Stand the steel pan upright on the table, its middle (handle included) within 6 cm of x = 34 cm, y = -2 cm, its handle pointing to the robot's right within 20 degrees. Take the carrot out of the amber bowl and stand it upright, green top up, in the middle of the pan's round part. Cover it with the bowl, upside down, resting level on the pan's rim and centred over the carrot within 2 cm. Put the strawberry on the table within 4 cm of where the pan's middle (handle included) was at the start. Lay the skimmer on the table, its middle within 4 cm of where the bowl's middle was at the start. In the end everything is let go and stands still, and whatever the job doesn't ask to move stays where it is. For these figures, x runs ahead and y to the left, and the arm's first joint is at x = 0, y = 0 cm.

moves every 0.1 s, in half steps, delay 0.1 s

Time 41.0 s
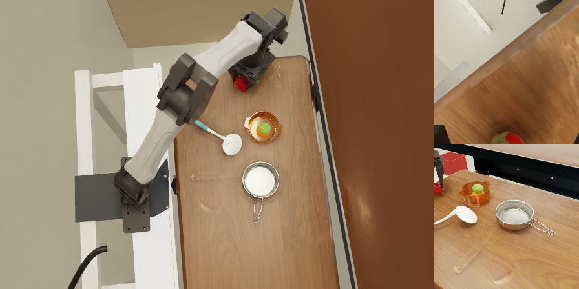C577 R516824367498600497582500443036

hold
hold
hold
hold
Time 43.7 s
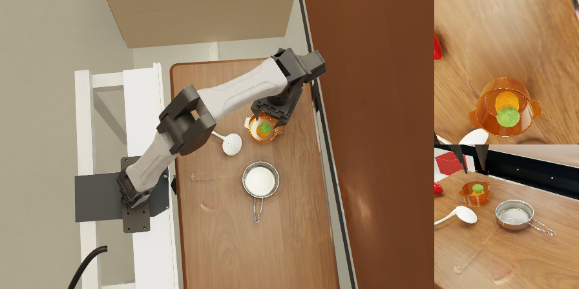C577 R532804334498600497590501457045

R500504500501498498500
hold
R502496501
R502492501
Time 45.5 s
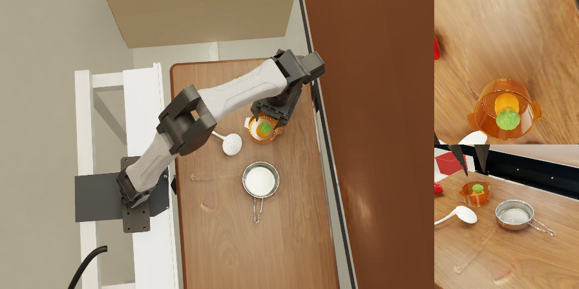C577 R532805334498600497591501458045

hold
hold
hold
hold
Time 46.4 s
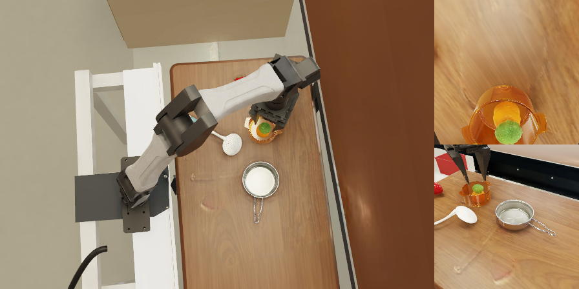C577 R531812334500600499591499458045

R499546502
R500540503498500506500
R497542500497500508500
R494540498496500509500
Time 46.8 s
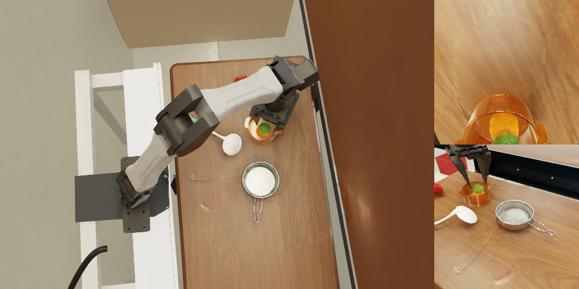C577 R532815334503600500591498458045

R492540497495500511500
R491538496495500511500
R492538497495500511500
R492536497495500511500
R492536497495500511500
R494528498497500508500
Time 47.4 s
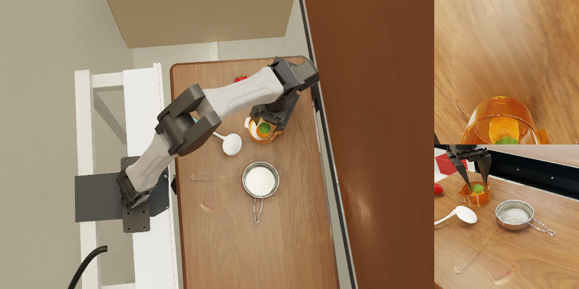C577 R532817334501600499591499458045

R497512500
hold
hold
hold
R500500500500500500467
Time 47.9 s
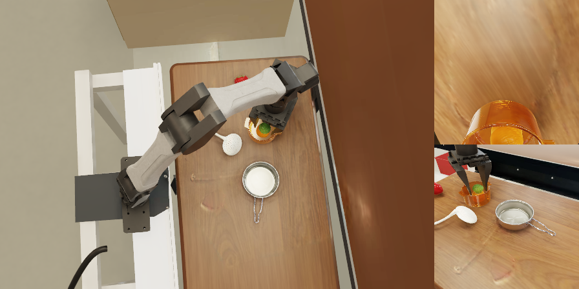C577 R531820334498600498591501458045

R500500500500500500467
R500500500500500500481
R503500500498500499486
R503500500498500499487
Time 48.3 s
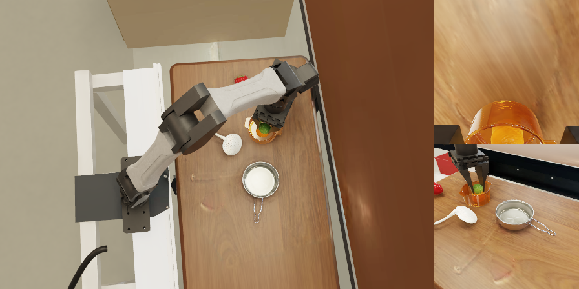C577 R531820334498600498591501458026

R503500500498500499487
R511458505503500492490
R520414509506500487490
R520368502506502487490
R526336494510504482490
R512360445508504486490
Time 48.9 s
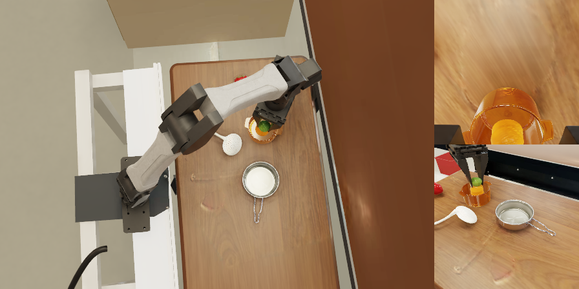C577 R531811334495600497591503458025

R497394397505502489490
R491456364501500491490
R489508353500498493490
R487548369499494494490
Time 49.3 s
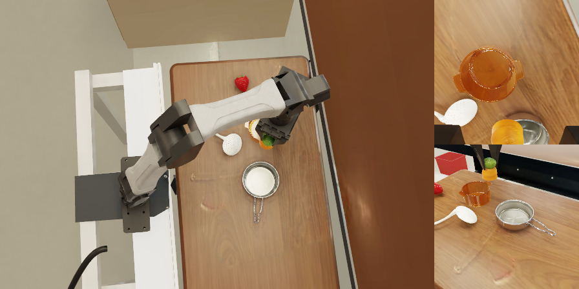C577 R531799318500600499589500454025

R485562386500492497490
R486550429500490497490
R493534465500488497490
R495526489500490497490
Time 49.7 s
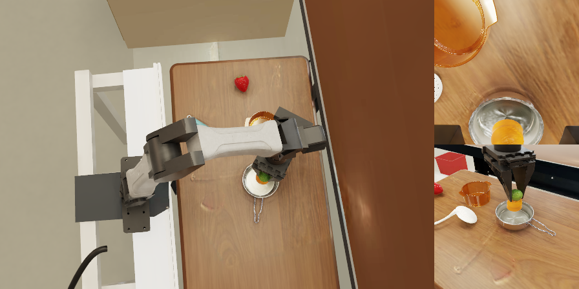C577 R530812300498600499589501454025

R494530498499492502490
R490526500
R492522501
R492520501
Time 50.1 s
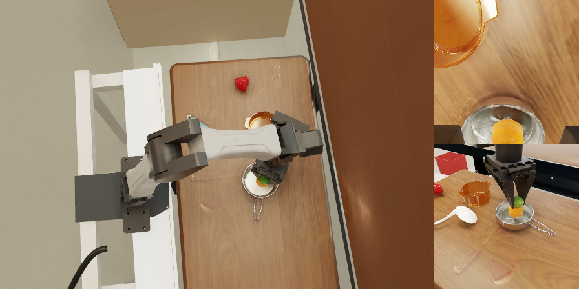C577 R530816300499600499590500456025

R492516501
R492514501
R492512501
R492510501
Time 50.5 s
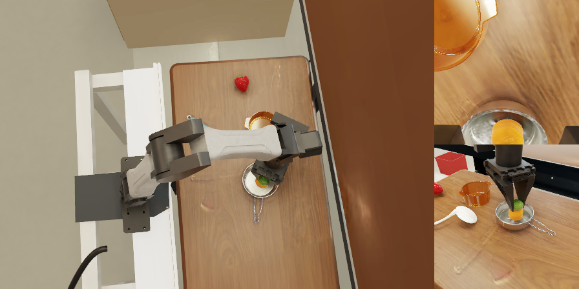C577 R530818299499600499590501457025

R492506501
R492504501
R492504501
R492504501
R494504501
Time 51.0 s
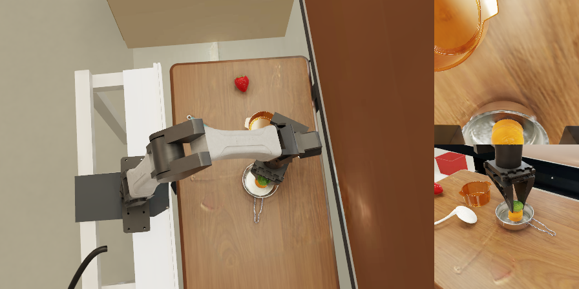C577 R530819299499600499590501457025

hold
hold
hold
R500500500500500500525
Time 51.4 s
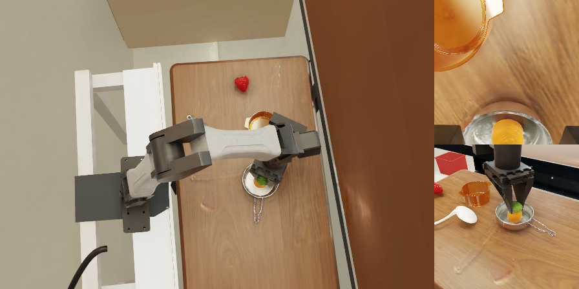C577 R529819300498600499590502457025

R500500500500500500525
R500500500500500500518
hold
hold
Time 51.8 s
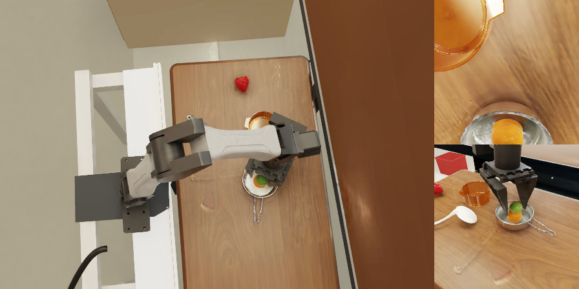C577 R529819300498600499590502457050

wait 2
R510460502500500493500
R524418504503500485500
R508400530496494468500
R497390557490488449500
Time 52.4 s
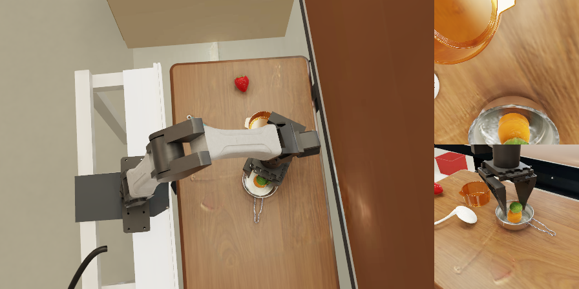C577 R527817300496600498591503458049

R478400577484488432500
R456424577481494430500
R454450565479502429495
R455460557479508426495
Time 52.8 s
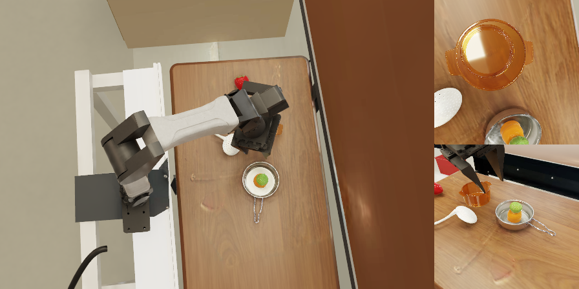C577 R524805316532595495591468473047

R460466553478510423500
R463468550480512420500
R464486548479510419494
R467500547477510418494
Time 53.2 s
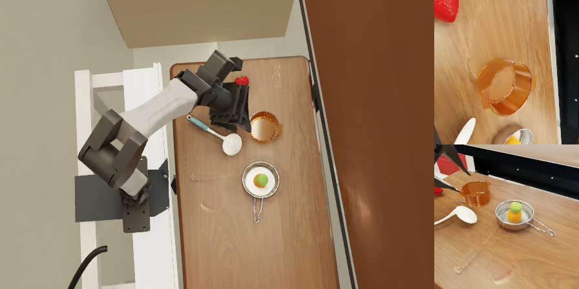C577 R516804331565575490574434484042

R472526539473510420494
R475542529475508421500
R489534505481510440494
R500520486486510461500
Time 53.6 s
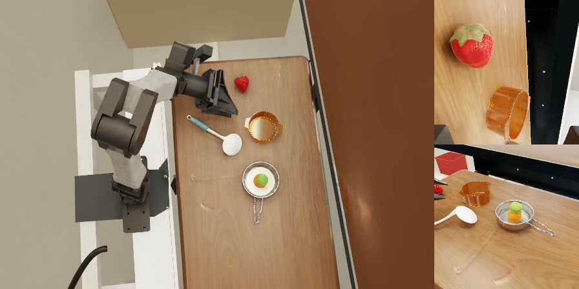C577 R511813343589544487543410493033

R513498482492510477500
R515490486494508488500
R519490479493508495500
R526492474497510498500
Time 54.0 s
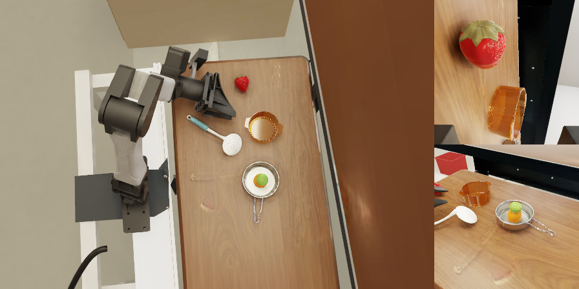C577 R511815342593532484531405496029

R522498479496508499500
R516502487497504500500
R511502495
R506500495
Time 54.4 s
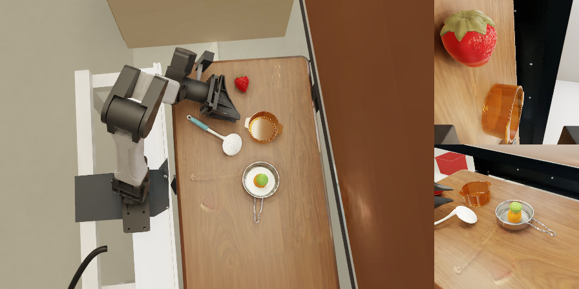C577 R514815340593531481530405495029

R505502493
R506502495
R506502495
R503502495
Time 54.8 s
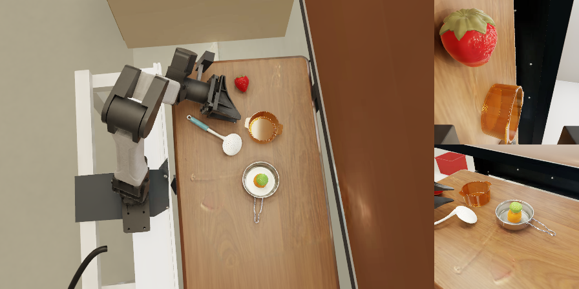C577 R514815339593531481530405496029

hold
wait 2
R517504497
R533506494
R539506490
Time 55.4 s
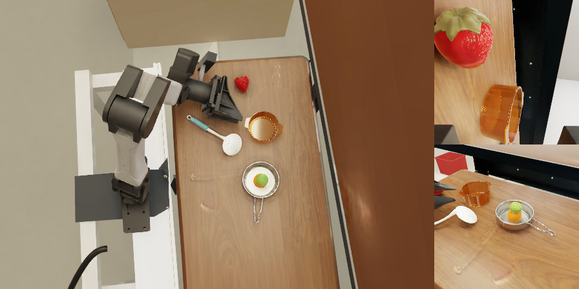C577 R516815339593530480530405493029

R531506490491498506500
R518506495491496506500
R513504499493496503500
R506502502496496502500
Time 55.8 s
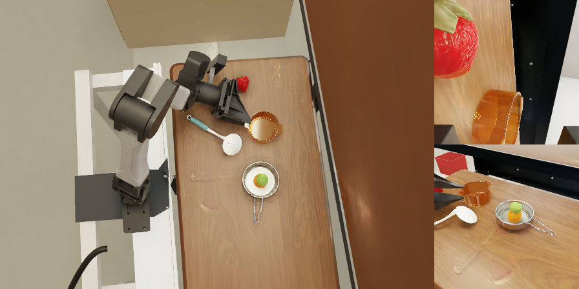C577 R522816338593531479530405493029

R503502500495498504500
hold
hold
hold
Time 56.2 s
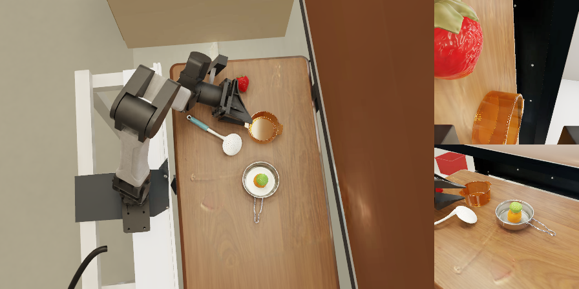C577 R522816337593532480531405495029

hold
hold
R500496503
R500496503
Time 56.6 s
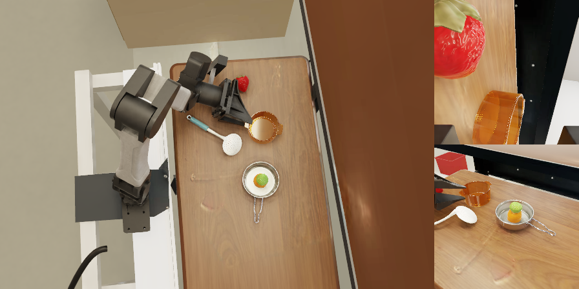C577 R522816337592532480532405496029

R502496504
R502496504
R502496504
R502496504
R502496504
R502496504
R502496504
R502496504
R502496504
R500496503
hold
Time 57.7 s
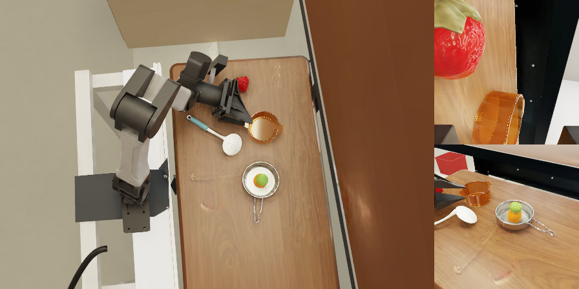C577 R522816337592532480532405496029

R502498501501500498488
R502498501501500498488
R502498501501500498485
R500500500500500500494
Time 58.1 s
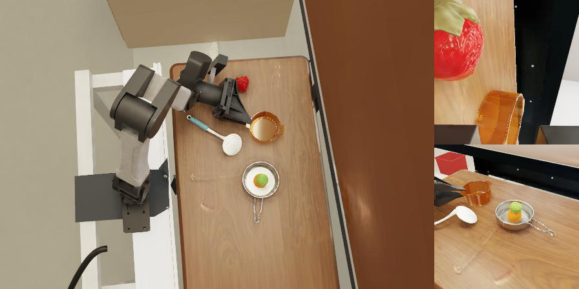C577 R522816338593532480532405496011

R502490501504500498490
R504480505505500496500
R508468513509500494500
R514456522512500494500
